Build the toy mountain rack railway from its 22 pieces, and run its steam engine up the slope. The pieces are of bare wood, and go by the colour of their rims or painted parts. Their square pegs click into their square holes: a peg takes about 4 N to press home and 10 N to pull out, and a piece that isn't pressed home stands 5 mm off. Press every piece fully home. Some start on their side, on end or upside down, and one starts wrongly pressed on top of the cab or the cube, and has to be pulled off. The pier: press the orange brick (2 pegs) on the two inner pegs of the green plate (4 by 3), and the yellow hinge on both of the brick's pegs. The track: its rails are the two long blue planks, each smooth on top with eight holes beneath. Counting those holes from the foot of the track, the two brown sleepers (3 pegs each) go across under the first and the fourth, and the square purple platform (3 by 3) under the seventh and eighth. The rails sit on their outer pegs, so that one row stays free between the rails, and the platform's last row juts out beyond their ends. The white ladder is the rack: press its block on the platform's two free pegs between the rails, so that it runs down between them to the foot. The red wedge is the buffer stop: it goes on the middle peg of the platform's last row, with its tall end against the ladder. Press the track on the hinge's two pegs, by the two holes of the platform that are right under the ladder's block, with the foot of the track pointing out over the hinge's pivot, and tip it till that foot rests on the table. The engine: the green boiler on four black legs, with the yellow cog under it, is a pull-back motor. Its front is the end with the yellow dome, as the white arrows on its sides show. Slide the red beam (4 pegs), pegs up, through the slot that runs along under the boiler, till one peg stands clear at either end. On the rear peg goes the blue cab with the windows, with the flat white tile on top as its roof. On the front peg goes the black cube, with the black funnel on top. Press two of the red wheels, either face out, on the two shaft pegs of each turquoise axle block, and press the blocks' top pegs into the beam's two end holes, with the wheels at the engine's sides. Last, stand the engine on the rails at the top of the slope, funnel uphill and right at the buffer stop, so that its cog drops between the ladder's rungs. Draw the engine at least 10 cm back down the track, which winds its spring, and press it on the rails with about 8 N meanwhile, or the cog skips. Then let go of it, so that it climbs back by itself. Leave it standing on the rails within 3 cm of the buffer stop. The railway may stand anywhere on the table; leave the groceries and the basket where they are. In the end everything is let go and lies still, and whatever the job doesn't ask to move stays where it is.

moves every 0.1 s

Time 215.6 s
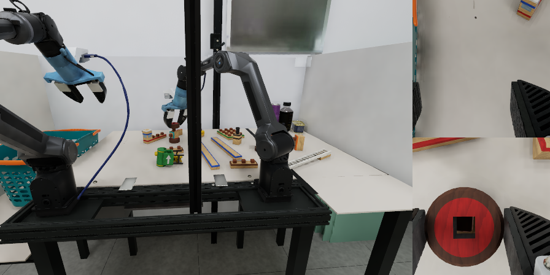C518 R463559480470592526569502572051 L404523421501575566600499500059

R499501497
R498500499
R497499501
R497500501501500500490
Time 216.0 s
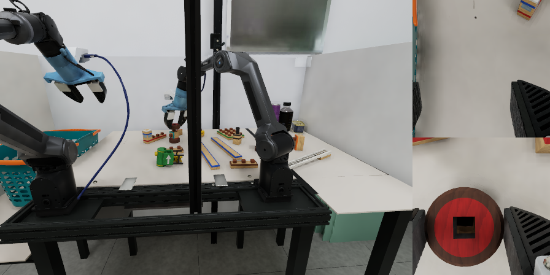C518 R463560479471592525569502572051 L404523421501575566600499500059

R497501501
R497502502
R497503502
R496504502
R497504502
R497504502
R497504502
R497504502
R497504502
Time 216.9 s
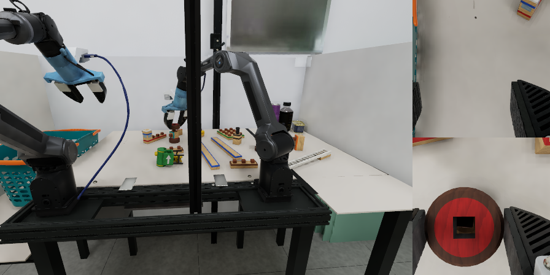C518 R463560480471592526569502572051 L404523421501575566600499500059

R497504502
R498504501
R499503500
R500503500
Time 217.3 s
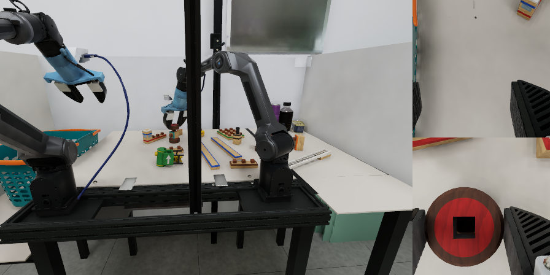C518 R462561480471592526569502572051 L404523421501575566600499500059

R500502500
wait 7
R502505499499500500490
R503512498498500499490
R505517497
R506521495
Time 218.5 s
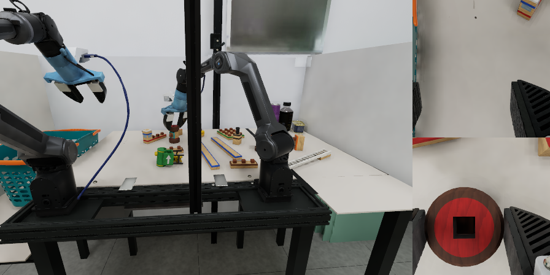C518 R462562480470592527569501572051 L404523421501575566600499500059

R506520495495500499490
R505517494493500498490
R504516494493500495490
R504516493494500494490
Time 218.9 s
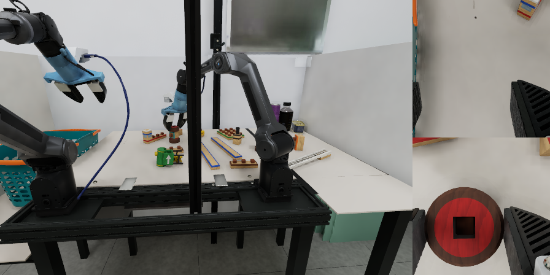C518 R462563480470592526569502572051 L404523421501575566600499500059

R504516493496500495490
R505516493499500496490
R506516494497500497490
R507517495496500498490
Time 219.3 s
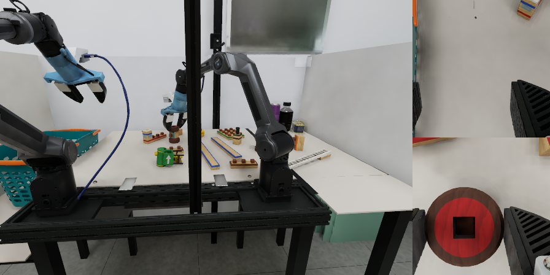C518 R462563480471592527569501572051 L404523421501575566600499500059

R507517495495500498490
R506517494495500498490
R503506498498500499490
R501495501500500501490
R501496501
R501498500
R501498500
R502498500
R502498500
R502498500
R501498500
R501498500
hold
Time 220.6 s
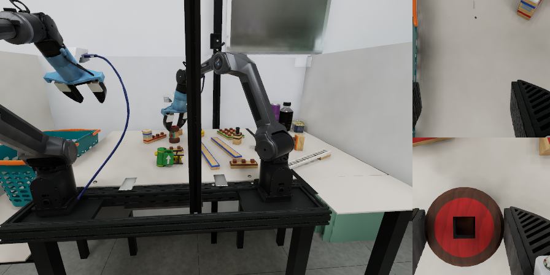C518 R462563480471592526569501572051 L404523421501575566600499500059

hold
hold
hold
R500499501501500501529
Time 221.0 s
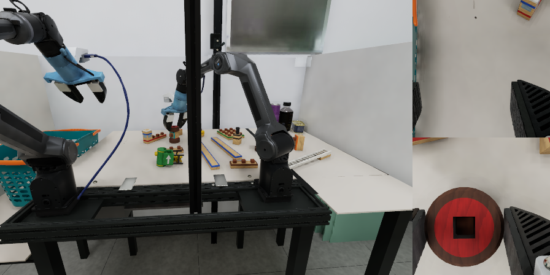C518 R462563480471592526569501572053 L404523421501575566600499500059

R500499501501500501529
R500499501501500501525
R500500501501500500507
R499501500
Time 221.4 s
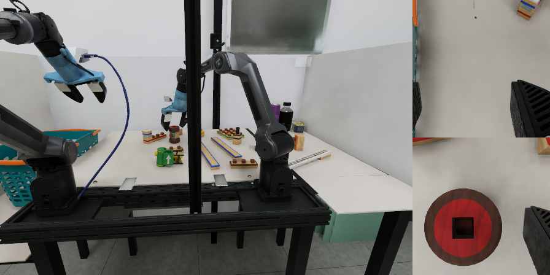C518 R463562480471592526569502572079 L404523421501575566600499500059

hold
hold
hold
hold
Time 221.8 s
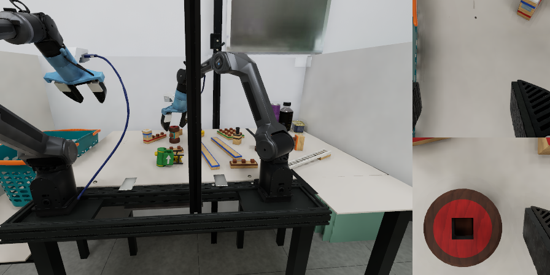C518 R463562480471592526569502572079 L404523421501575566600499500059

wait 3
R500489500
R501478500
R512474500502498497500
R523473501504495494500
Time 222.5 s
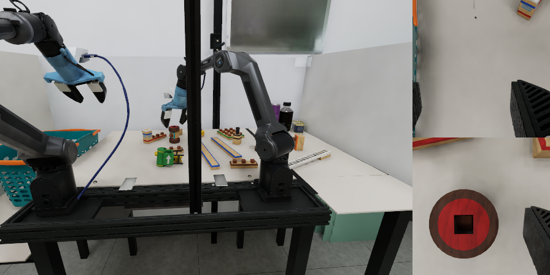C518 R463557480471592527568500573079 L404523421501575566600499500059

R534480501505491490500
R544488501506489486500
R540496500504491487500
R542499499502492487500
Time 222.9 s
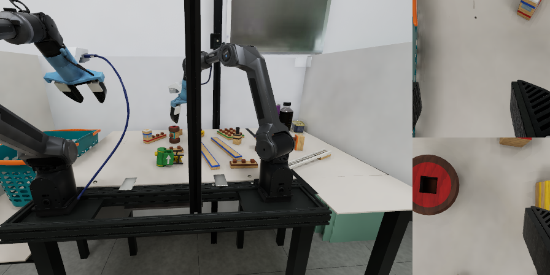C518 R474552481478592531560488579079 L404523421501575566600499500059

R544499498502493487500
R548499498502493487500
R550499498501494487500
R550499497500494487500
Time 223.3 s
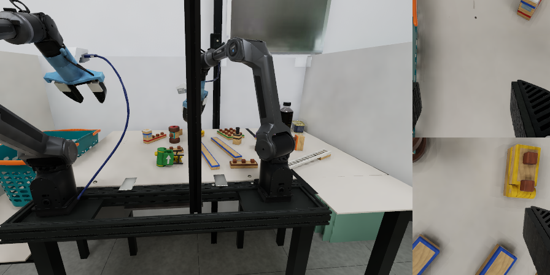C518 R488550480486594532552479583079 L404523421501575566600499500059

R550499496500495487500
R551500495499496488500
R551501494499497488500
R550501494499497489500
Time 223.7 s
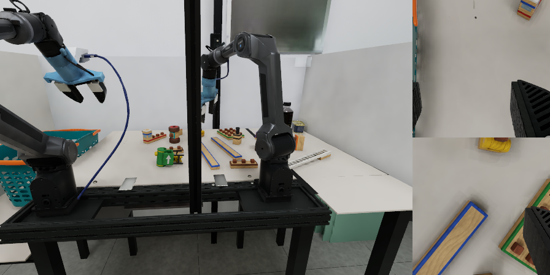C518 R503549480495594533545473585079 L404523421501575566600499500059

R550501493498497489500
R550501493497498489500
R550501492497498489500
R549502490497499489500
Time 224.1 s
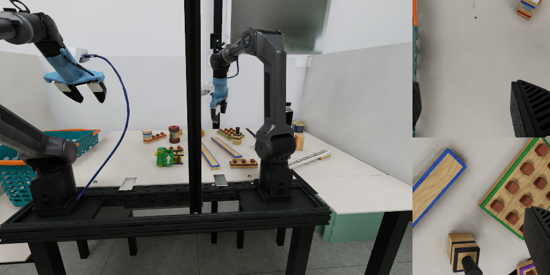C518 R518549478504595532540469586079 L404523421501575566600499500059

R549502490496499489500
R549502489496499490500
R550502489495499490500
R550503488495500490500
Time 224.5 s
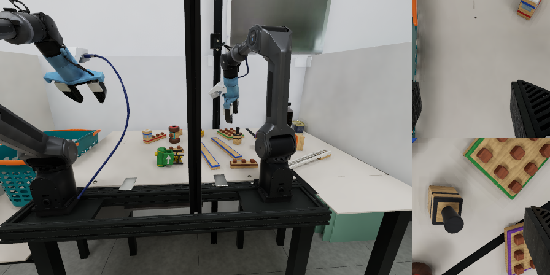C518 R533549476513594531536467587079 L404523421501575566600499500059

R549503487495500490500
R534503490496500493500
R534503489495500493500
R538502488494500492500
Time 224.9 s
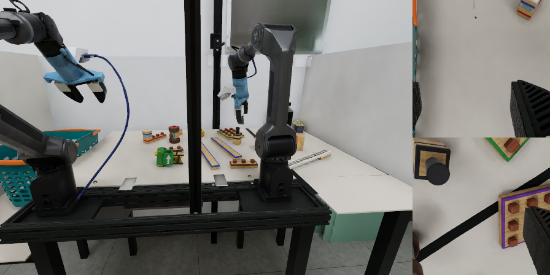C518 R543549474518594529534467588079 L404523421501575566600499500059

R545503486493500491500
R548503484493500490500
R548504483492501490500
R548504483492501490500
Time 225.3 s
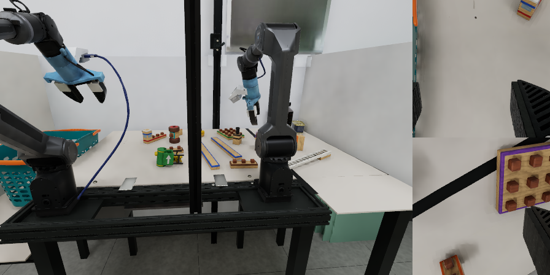C518 R559549470528593524531468590079 L404523421501575566600499500059

R534503487493500493500
R533504486492500494500
R537504484491500493500
R544506482490500492500
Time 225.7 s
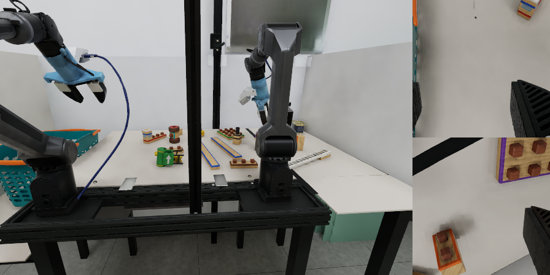C518 R570549468534592520528470591079 L404523421501575566600499500059

R547507480488499491500
R546509479486498491500
R546510479485497491500
R542511479484496492500
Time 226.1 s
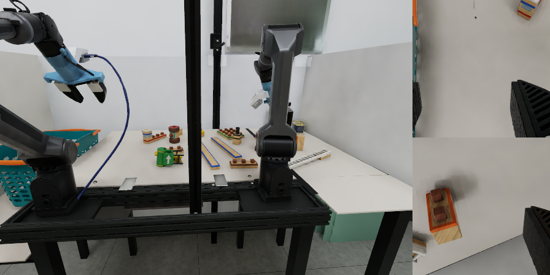C518 R582550464541590513524476594079 L404523421501575566600499500059

R537511481484495493500
R531510483485495494500
R525509485487496495500
R521508487488497496500
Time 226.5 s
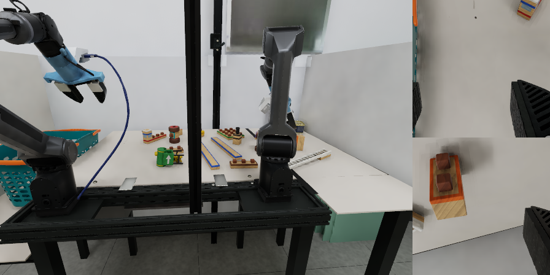C518 R593553460547588504516487598079 L404523421501575566600499500059

R517507489489498497500
R514507490490499498500
R513505491492499498500
R512504492493499498500
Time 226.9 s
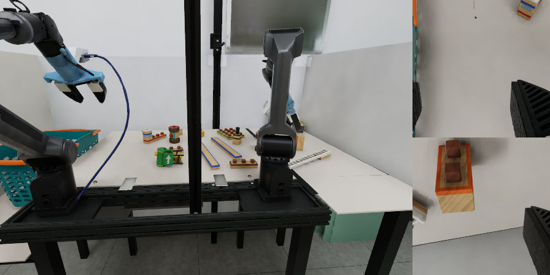C518 R596555458548588499513494599079 L404523421501575566600499500059

R512504493493499498500
R512505493493499498500
R510504494493500498500
R508502495495500499500
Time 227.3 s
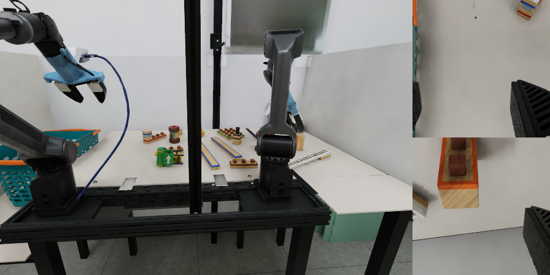C518 R599556457549587497511498599079 L404523421501575566600499500059

R505501495496501499500
R505500495497501499500
R504500496497501499500
R504500496497501499500
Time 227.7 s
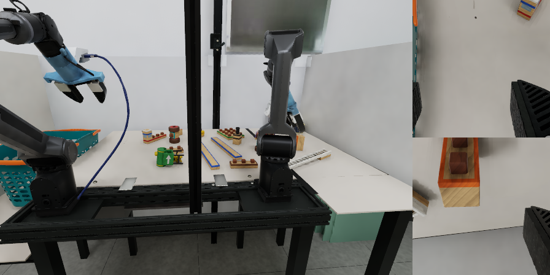C518 R599556457550587496511499599079 L404523421501575566600499500059

R503501496
R502500497
hold
hold
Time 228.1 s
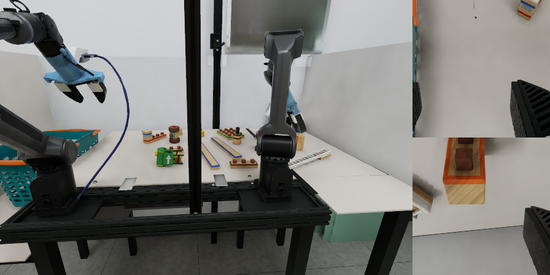C518 R600556456550586494511501599079 L404523421501575566600499500059

hold
hold
R500508500500500501480
R500514500500500501480
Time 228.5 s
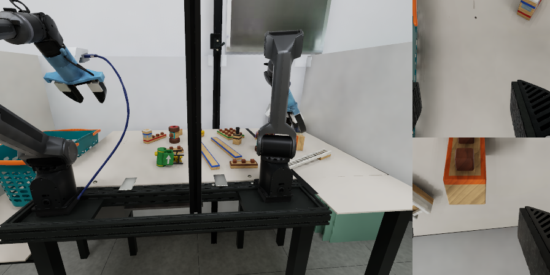C518 R600556456550586493512501599072 L404523421501575566600499500059

R500518500500500501488
R499515500
R498514501
R498513501
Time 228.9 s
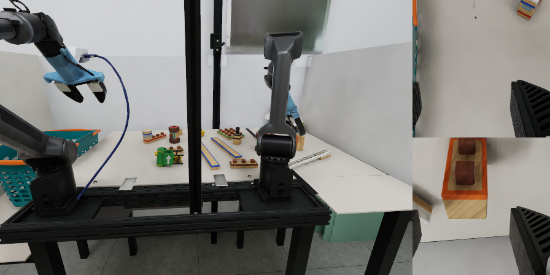C518 R600561456550586492511502599060 L404523421501575566600499500059

R498513500
R498513500
R498513501
R498513501
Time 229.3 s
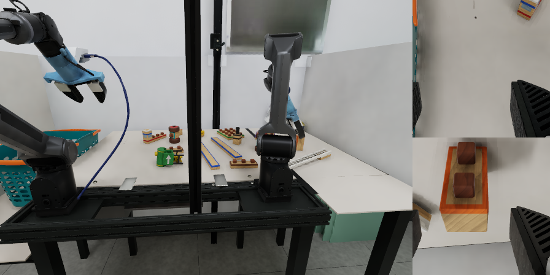C518 R601563456550586492511502599060 L404523421501575566600499500059

R498511501
R498508500
R498505500
R497505500
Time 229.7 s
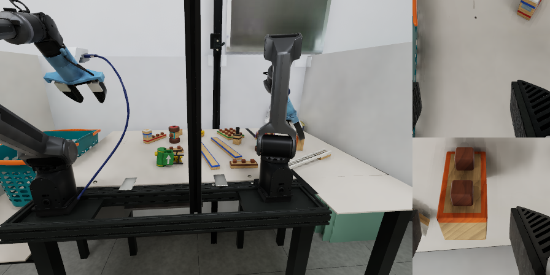C518 R601565456550586493511502599060 L404523421501575566600499500059

R497505500
R497504500
R498503500
R498502500
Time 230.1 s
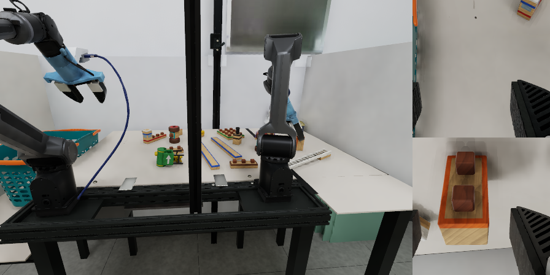C518 R600566456550587493512502599060 L404523421501575566600499500059

hold
hold
hold
hold
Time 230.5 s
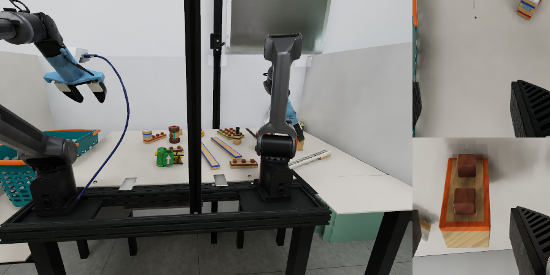C518 R600566456549587493512502599060 L404523421501575566600499500059

R500499501500499500460
R500499501500500500460
R500499500500500500460
R500499500500500500469
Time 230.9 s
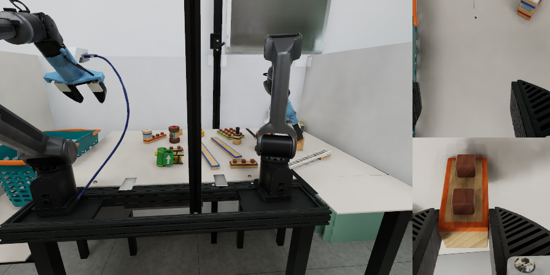C518 R600566456549587493512502599031 L404523421501575566600499500059

R500499500500500500469
R500499500500500500469
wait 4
R500492500504502500490
R501485500509503501490
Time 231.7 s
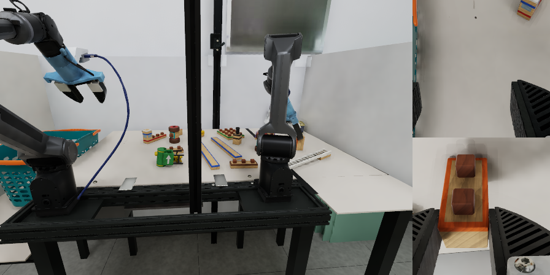C518 R600565456550587494512500599031 L404523421501575566600499500059

R500486500514506502490
R500491500518509504490
R500496500521511505490
R500498500522512506490
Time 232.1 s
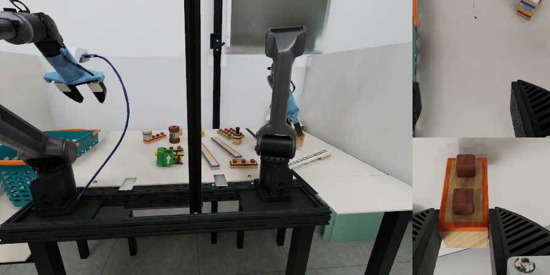C518 R600562455548588504519485597031 L404523421501575566600499500059

R500498501522513506490
R501498501521513506490
R501498502521513507490
R501498502521513507490
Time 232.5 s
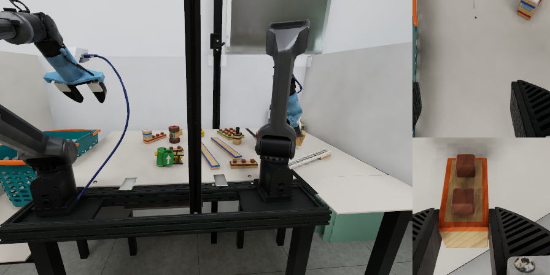C518 R601561455544588519535464587031 L404523421501575566600499500059

R500498502522513507490
R500498502522514507490
R500498501521514507490
R501498502521514508490
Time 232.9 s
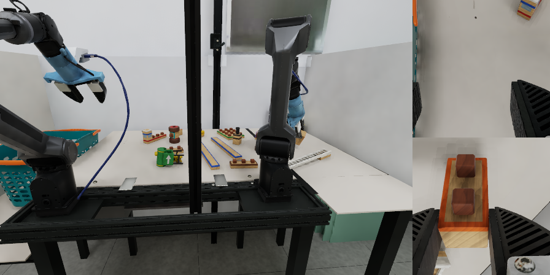C518 R600561454542586531550450571031 L404523421501575566600499500059

R501498502521514508490
R501498502521514509490
R501498502521515509490
R502497502521515509490
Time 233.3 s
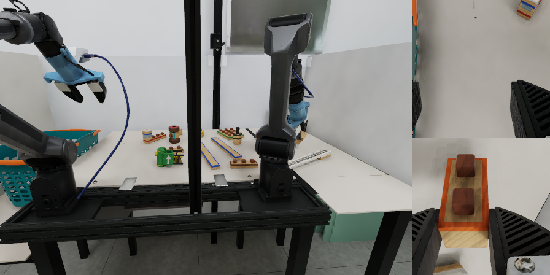C518 R601562453540582541564443552031 L404523421501575566600499500059

R502498502521515509490
R502498501521515509490
R502498501521515510490
R502498502521515510490
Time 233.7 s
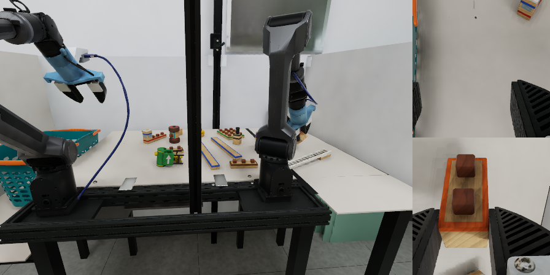C518 R600563453539577550576442529031 L404523421501575566600499500059

R503498502520515510490
R503498502520515510490
R503498501520515510490
R504499501520515510490
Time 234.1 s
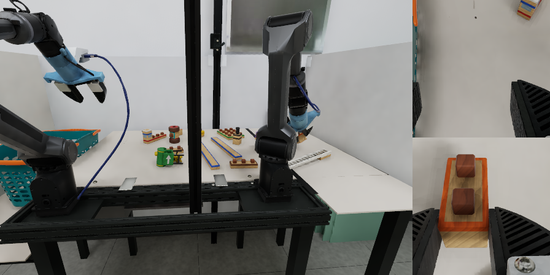C518 R600564452540571558585447506031 L404523421501575566600499500059

R504500501520515511490
R504501500519515511490
R504503500519515512490
R504504499519515512490
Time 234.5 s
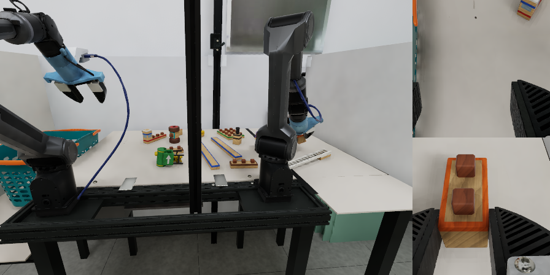C518 R600566452541564564590459483031 L404523421501575566600499500059

R505504499519515512490
R505503499518515512490
R505503499518515512490
R505504499518515512490
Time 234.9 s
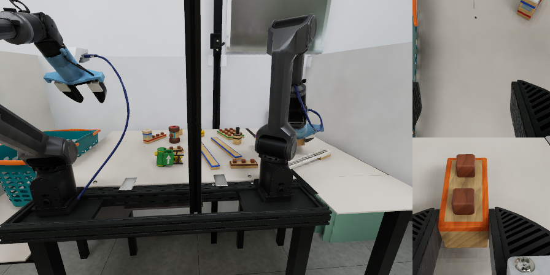C518 R600568451543558569590476464031 L404523421501575566600499500059

R505505499518515513490
R505505499518515513490
R505506499514512510490
R504506499510509506490
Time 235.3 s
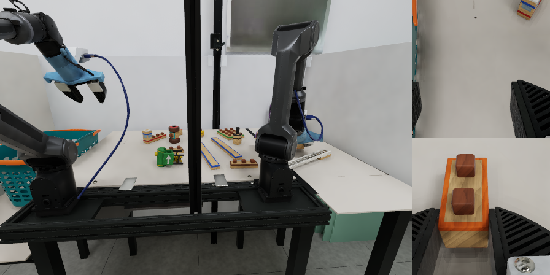C518 R601572451546554571586495449031 L404523421501575566600499500059

R504506500507506503490
R503506500505504502490
R502505500504504502490
R502505500503503502490
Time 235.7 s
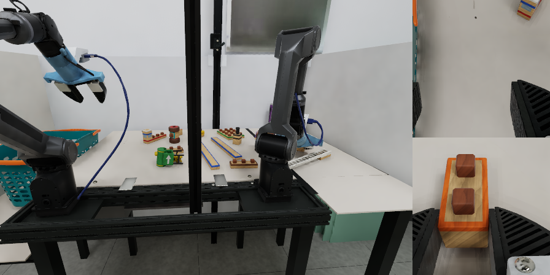C518 R601574451547552571583499445031 L404523421501575566600499500059

R502505499503502501490
R501504499
R500503498
R500502498
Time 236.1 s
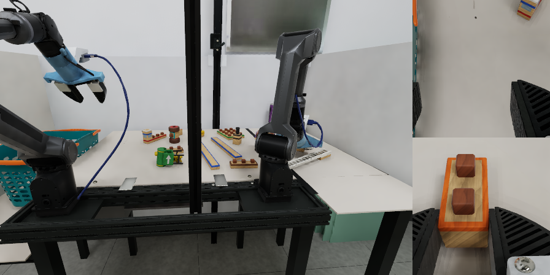C518 R602575452548551572583500444031 L404523421501575566600499500059

R500502498
R500503497
R500503497
R500502498
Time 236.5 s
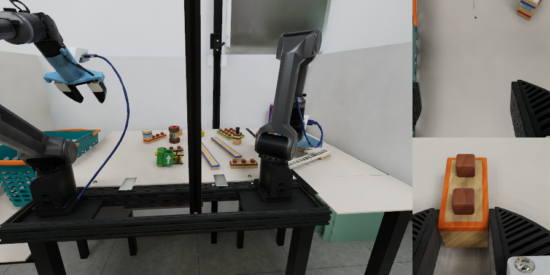C518 R602575452548550572583501444031 L404523421501575566600499500059

R500502498
R500502498
R500502498
R500502498
R500502499
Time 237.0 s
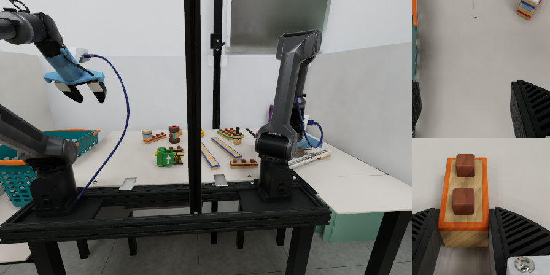C518 R602575452548550572583501444031 L404523421501575566600499500059

R500502498
R500502498
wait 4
R500501499499500500529
R500501499499500500529
R500501500499500500524
R502496503501500499506
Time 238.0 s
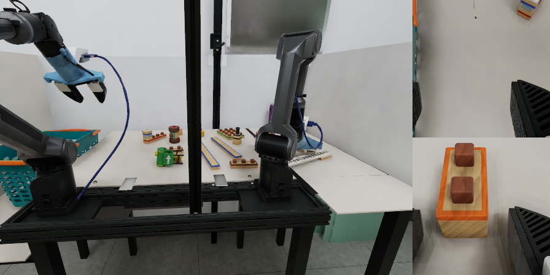C518 R601576451548552571583501444058 L404523421501575566600499500059

R502496503
R502497503
R501497503
R501497503
R501497502
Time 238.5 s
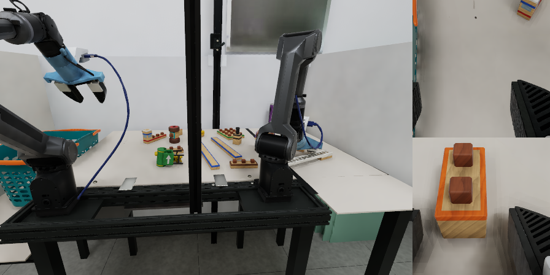C518 R601576450548552571583501444058 L404523421501575566600499500059

R501497502
R501498502
R501498502
R501498502
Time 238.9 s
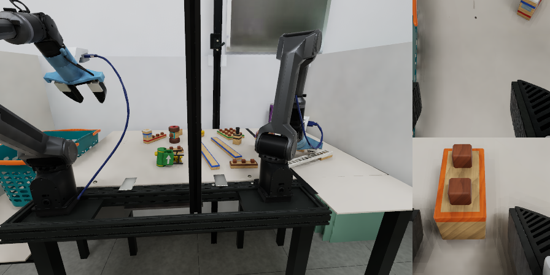C518 R601576451548552571582501443058 L404523421501575566600499500059

R500498502
R500498501
hold
R501489500
R501479500
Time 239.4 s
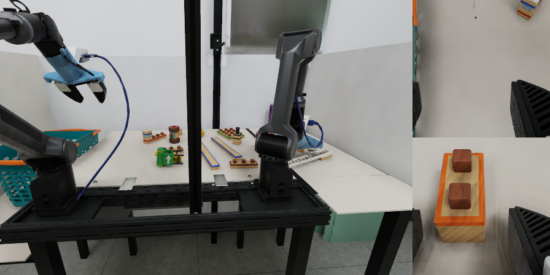C518 R602575451548552571582501443058 L404523421501575566600499500059

R500483500
R500492499
hold
hold
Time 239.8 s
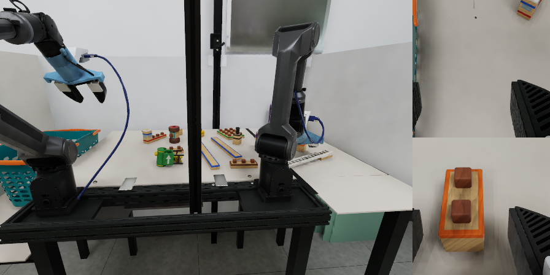C518 R602571451548551571582501443058 L404523421501575566600499500059

hold
hold
R501493503493500502500
R501487505487500504500
